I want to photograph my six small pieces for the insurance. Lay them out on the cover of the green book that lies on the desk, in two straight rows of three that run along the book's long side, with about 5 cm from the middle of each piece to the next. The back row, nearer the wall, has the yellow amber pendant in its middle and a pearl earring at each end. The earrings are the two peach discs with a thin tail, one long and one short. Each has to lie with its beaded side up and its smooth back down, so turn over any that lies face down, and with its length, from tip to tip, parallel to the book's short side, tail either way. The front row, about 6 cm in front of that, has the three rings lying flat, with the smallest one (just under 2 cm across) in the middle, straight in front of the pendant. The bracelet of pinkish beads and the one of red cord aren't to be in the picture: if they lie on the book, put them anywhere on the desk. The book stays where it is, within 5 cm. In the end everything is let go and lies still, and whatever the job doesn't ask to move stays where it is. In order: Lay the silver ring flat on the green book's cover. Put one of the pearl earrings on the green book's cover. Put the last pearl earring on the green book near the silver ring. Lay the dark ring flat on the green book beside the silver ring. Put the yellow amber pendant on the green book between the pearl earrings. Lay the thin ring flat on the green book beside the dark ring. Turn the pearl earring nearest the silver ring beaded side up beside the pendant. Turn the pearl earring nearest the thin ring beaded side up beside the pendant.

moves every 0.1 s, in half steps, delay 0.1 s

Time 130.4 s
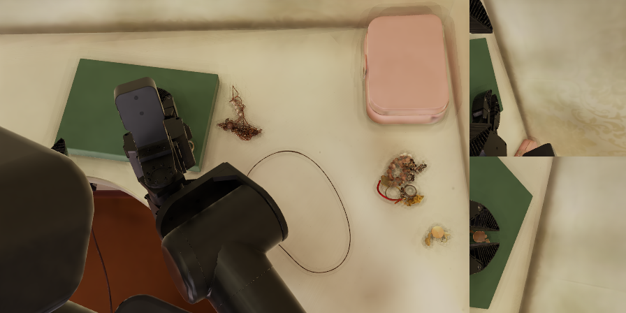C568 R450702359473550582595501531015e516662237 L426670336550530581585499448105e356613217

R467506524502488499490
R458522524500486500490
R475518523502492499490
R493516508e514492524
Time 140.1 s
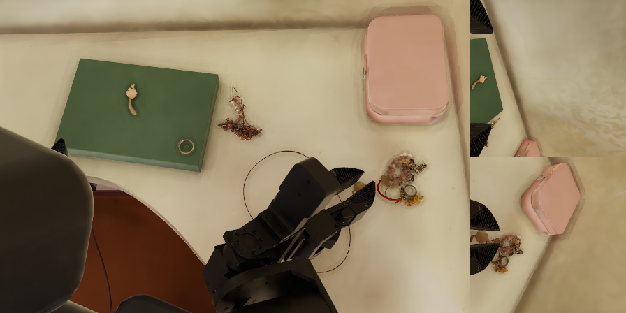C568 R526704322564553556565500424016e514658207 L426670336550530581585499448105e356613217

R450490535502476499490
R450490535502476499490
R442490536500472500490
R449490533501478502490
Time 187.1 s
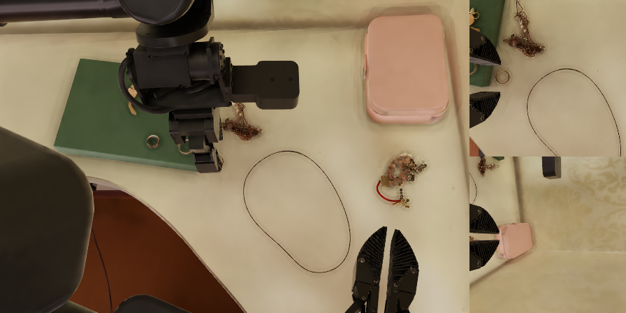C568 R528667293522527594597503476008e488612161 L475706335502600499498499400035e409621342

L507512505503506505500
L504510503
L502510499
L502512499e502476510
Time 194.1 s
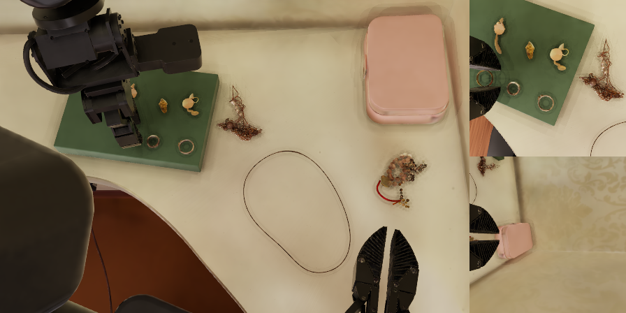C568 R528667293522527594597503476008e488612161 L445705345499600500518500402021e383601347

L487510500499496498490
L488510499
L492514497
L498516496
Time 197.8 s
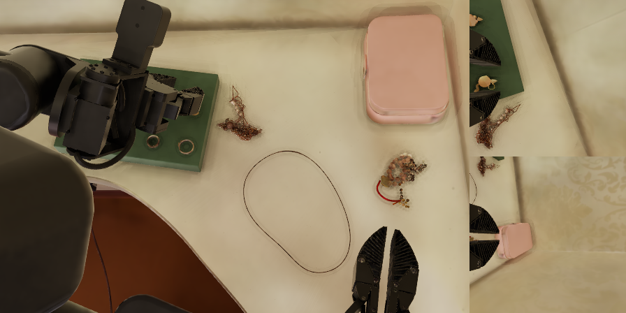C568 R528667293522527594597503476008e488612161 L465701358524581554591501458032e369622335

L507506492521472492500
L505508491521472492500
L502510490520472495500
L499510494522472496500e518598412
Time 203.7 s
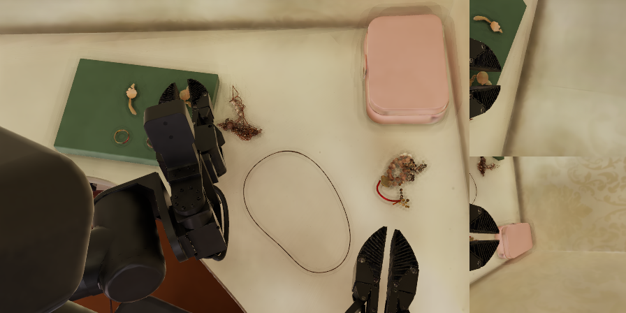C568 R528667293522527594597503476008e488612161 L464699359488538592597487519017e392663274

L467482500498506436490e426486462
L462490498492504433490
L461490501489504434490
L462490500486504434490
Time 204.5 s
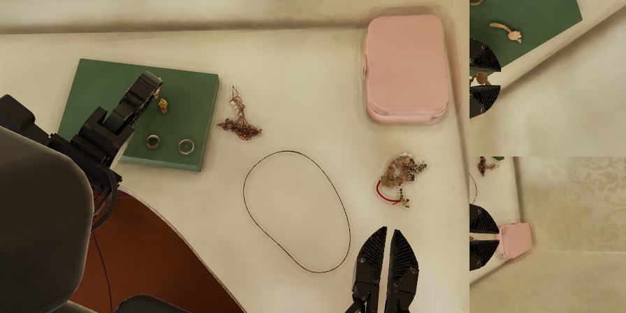C568 R528667293522527594597503476008e488612161 L453695359536544582546415526017e360652267

L462490505464502444493e422440504
L459494506459500446493
L460492510456500450493
L459494511453500454490
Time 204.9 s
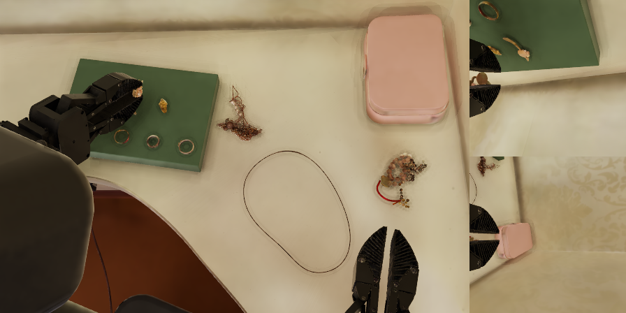C568 R528667293522527594597503476008e488612161 L448695357558548566509416553016e345640269

L456498514452498459490
L453506513448498465490
L453510513443498469490
L453512513442498472490e546550458
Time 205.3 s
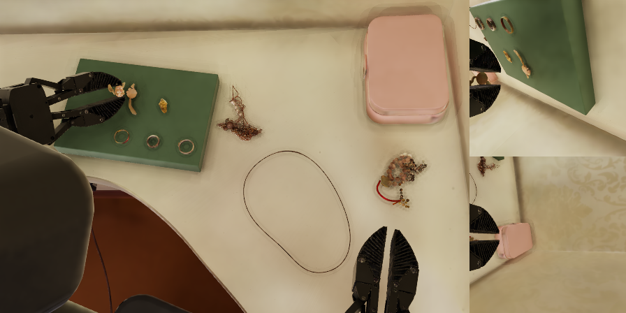C568 R528667293522527594597503476008e488612161 L440696357575551542485451586016e342636269

L456516514440496477490e611608425
L460516519438490476490
L470520525452490483490
L479530526469492490490e562544519
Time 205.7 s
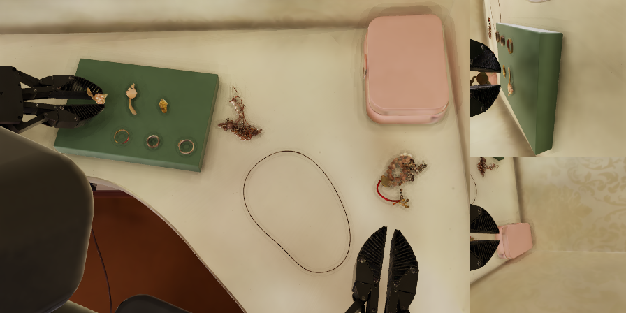C568 R528667293522527594597503476008e488612161 L433701356582554521482489598016e355648262

L490528511485496496490e546530509
L498518510496496497490
L500506504499498498529
L499502503500498500529e514506498
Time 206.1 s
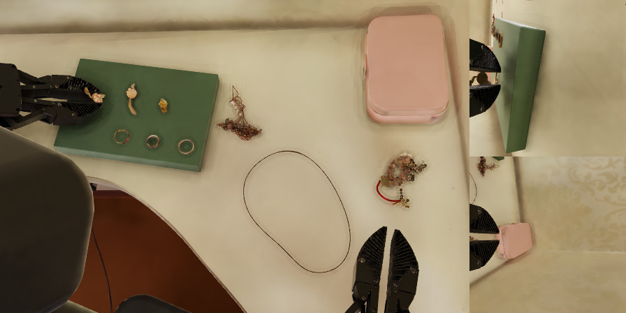C568 R528667293522527594597503476008e488612161 L431706358583553518479500598018e363654264

L499500503500498500523e513506496
L500498504499498498509
L500498504
hold
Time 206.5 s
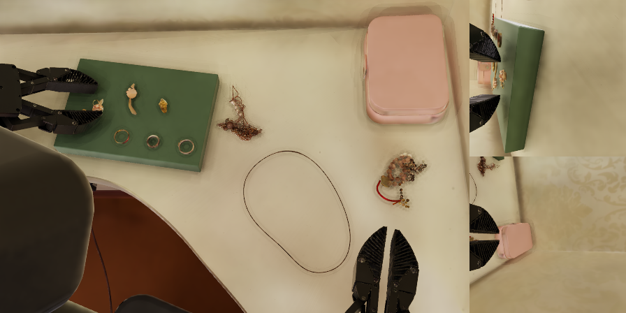C568 R528667293522527594597503476008e488612161 L431706358583553518479500598042e365654264

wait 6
L500488500503500501500
L500476500
L500466500519510507486e517506485
L499464498535518512486e514504482
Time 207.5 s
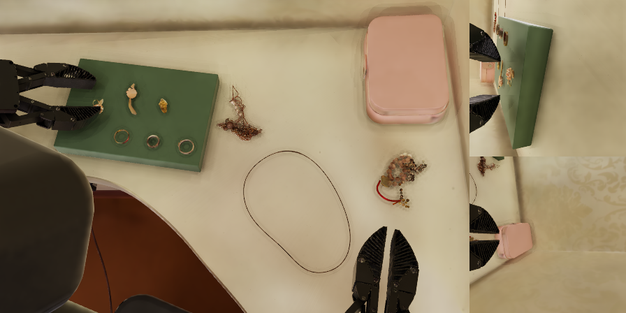C568 R528667293522527594597503476008e488612161 L431703358582554519480497598041e365654263

L503466501548526517489
L499476498558532523500
L500484496559534525500
L502490490556536524500
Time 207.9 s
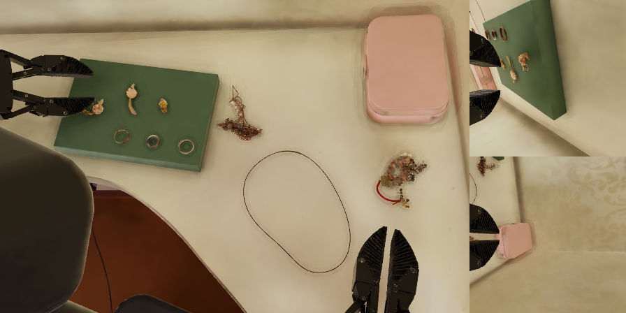C568 R528667293522527594597503476008e488612161 L431697359578558524502459591030e363653261

L501492493555538527500
L499496494554536530500
L502496495553538528500
L502496495551540529500
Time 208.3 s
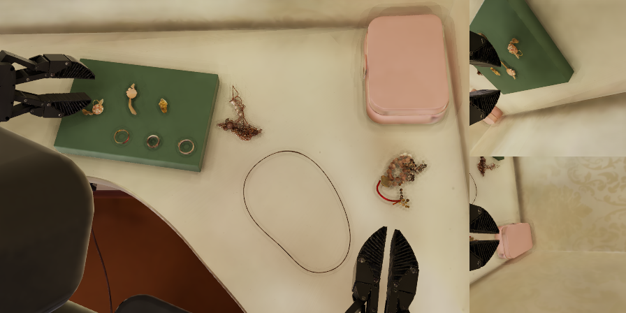C568 R528667293522527594597503476008e488612161 L431695359573562529534430562029e356649263

L498496496550540531500
L502494495550542531500
L502496495549544532500
L503498496549544532500
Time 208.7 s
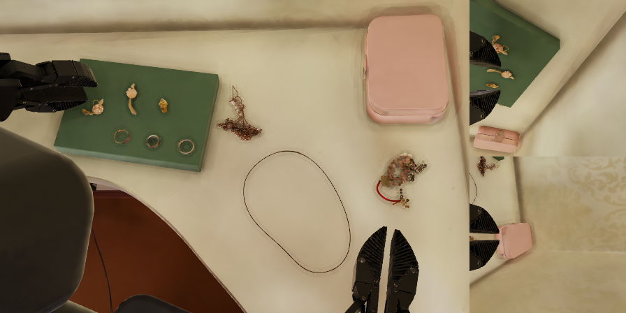C568 R528667293522527594597503476008e488612161 L431695358567566533564426519029e350645268

L503500496547544533500
L503500496545544534500
L505502493543546535500
L506506490541548536500
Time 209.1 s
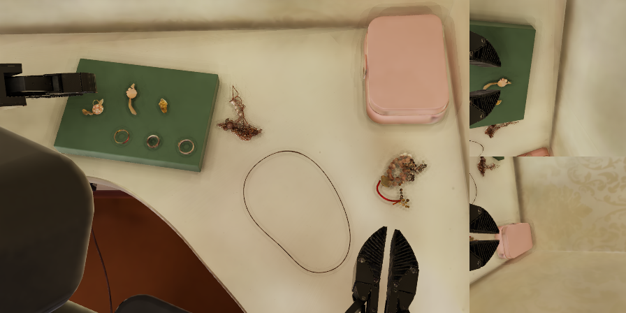C568 R528667293522527594597503476008e488612161 L430696360560570537580446472029e346641272

L507512488539550535500
L507516486539550535500
L505522487533546533500
L506528484525540530500
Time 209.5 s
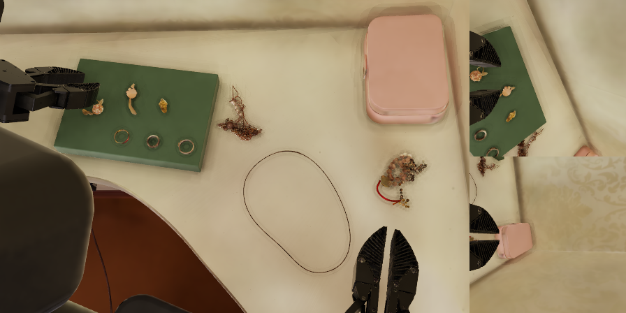C568 R528667293522527594597503476008e488612161 L430698360554574540573482434029e339634280

L506530488517528521500
L506530490510518511500
L503520492504510505500
L500510491
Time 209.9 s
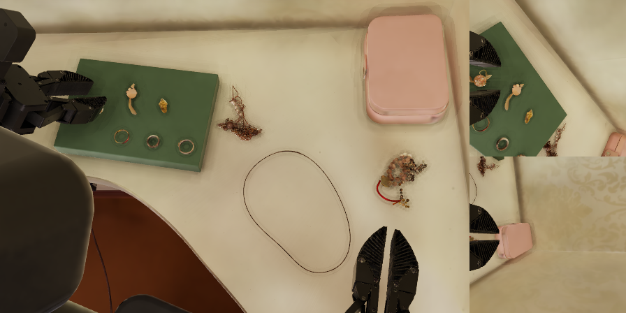C568 R528667293522527594597503476008e488612161 L431703359552576540561500421029e337629286

L500504496
L498504496
L498502496
hold
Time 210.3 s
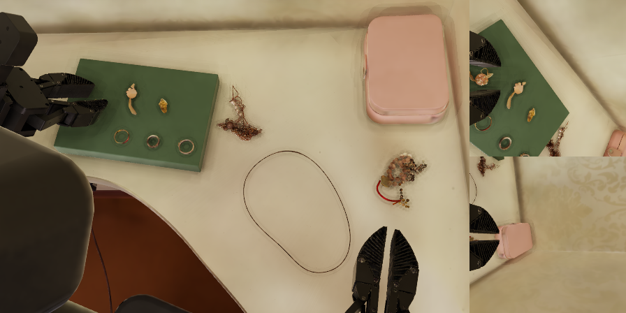C568 R528667293522527594597503476008e488612161 L431704358552576539560500420029e336628286

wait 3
L501506497
L503510496
L500514496
L502514499498498501500
L502514499
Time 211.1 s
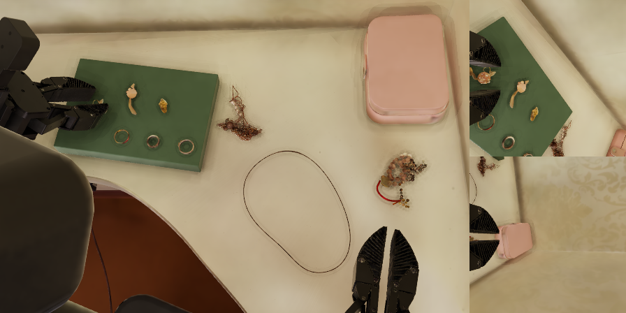C568 R528667293522527594597503476008e488612161 L431706358552576539560500420029e336628286

L500512500
L498510501
L501508502
L503506501
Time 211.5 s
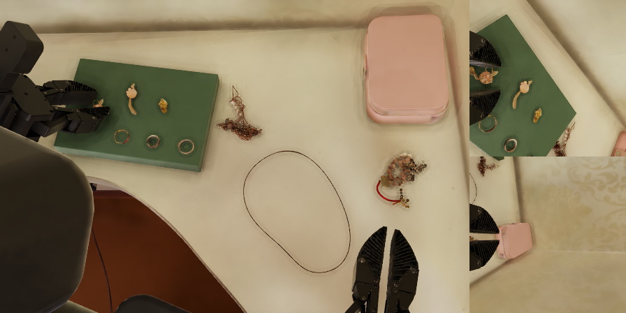C568 R528667293522527594597503476008e488612161 L431708358551577539560500420029e337629286

L499508498
L500500500
hold
hold
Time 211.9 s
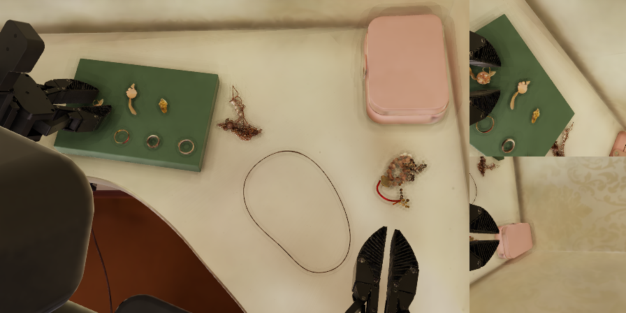C568 R528667293522527594597503476008e488612161 L432708358552576539561499420029e337630286

hold
L500502500502500499479
L500502500502500499479
L499502498500500500485
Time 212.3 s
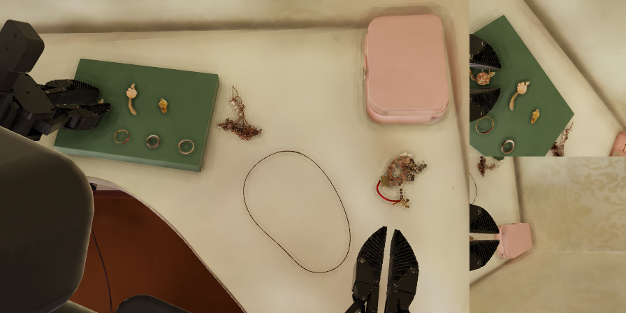C568 R528667293522527594597503476008e488612161 L432708358552576539561500420020e337630286

L500502500500500500493
L500502500500500500493
L500502500500500500493
L500482500
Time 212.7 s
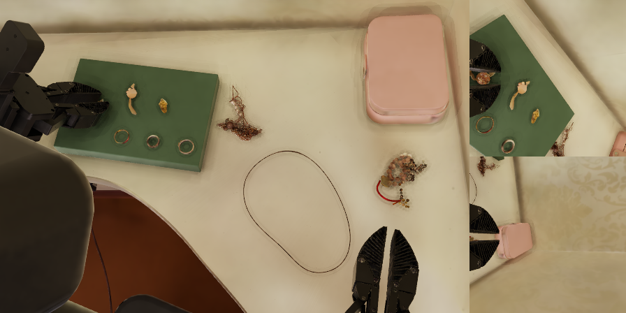C568 R528667293522527594597503476008e488612161 L432708358552576539561500420016e337629286

L499464498
L500470504
L501488506
hold
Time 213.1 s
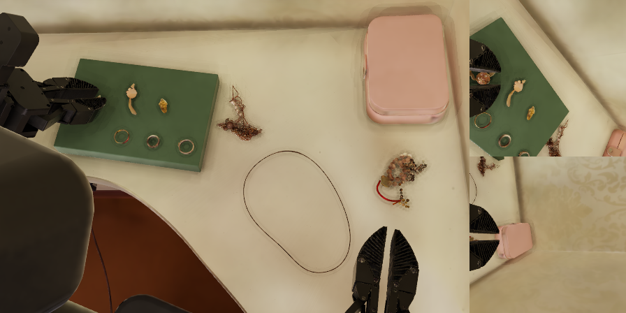C568 R528667293522527594597503476008e488612161 L432704358552576539561499420016e336628287

hold
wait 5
L518494500
L537490498
L561488498499498498490
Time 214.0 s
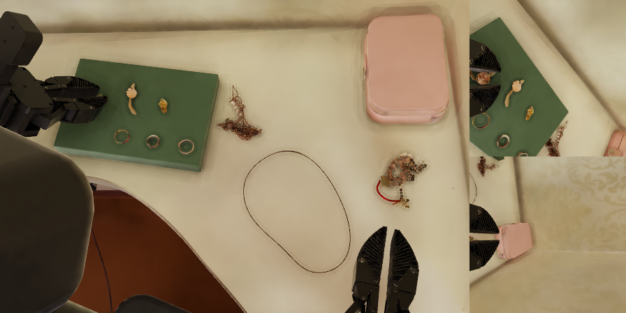C568 R528667293522527594597503476008e488612161 L433703358551577539561500421016e338630288

L573492496499494498490
L567492497
L560494496501484497490
L557498499500468500490e593588467
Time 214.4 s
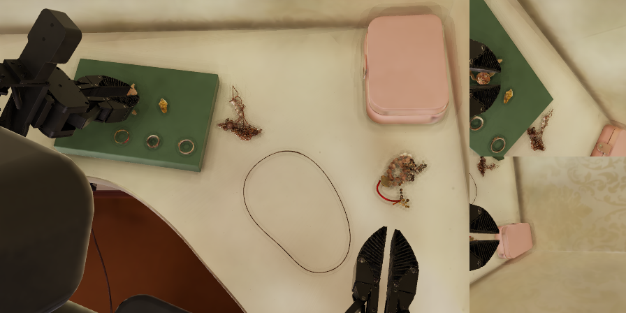C568 R528667293522527594597503476008e488612161 L445702358548577542565501424016e348640290

L562498490496466497490e605588455
L554496497500466496490
L543502497499466498490
L540506492496466497490
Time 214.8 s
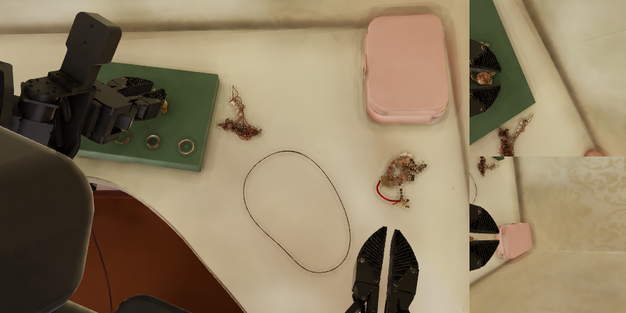C568 R528667293522527594597503476008e488612161 L455702358536576554582501443016e367655282

L539502494498466496490
L536504496499466498490
L537506494497466499490
L537506494497466499490e558510488
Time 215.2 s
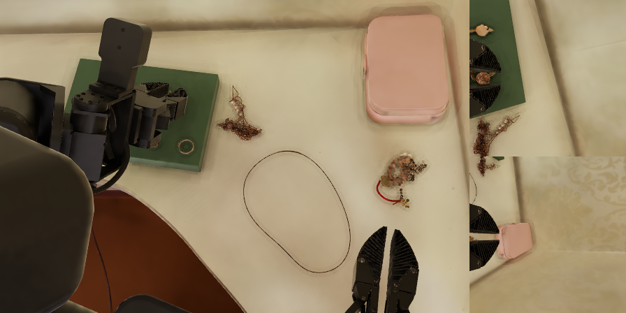C568 R528667293522527594597503476008e488612161 L461702358521576561594501467016e384662274

L535508494498466496490e544506499
L529510495499472498490
L521508492499482498490
L515508495499488498490
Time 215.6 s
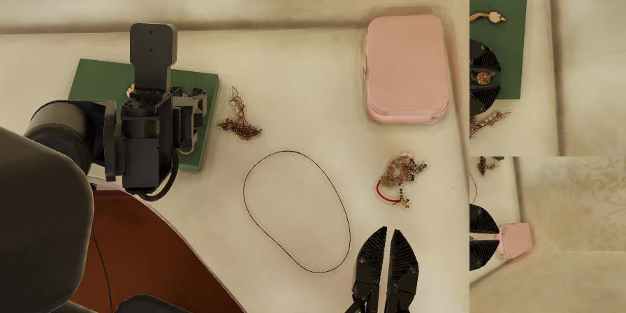C568 R528667293522527594597503476008e488612161 L466703357507577564599500488016e394663272

L510512498498488501490e502500519
L512514497498488501490e500500527
L507512501
L504514498
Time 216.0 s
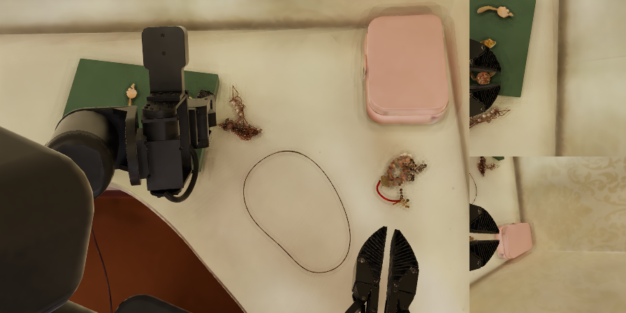C568 R528667293522527594597503476008e488612161 L468705357502577564600500497016e396663274

L500512500
L500506500500500500514e487500515
L502502499500500500512e487500515
L501500502500500500509
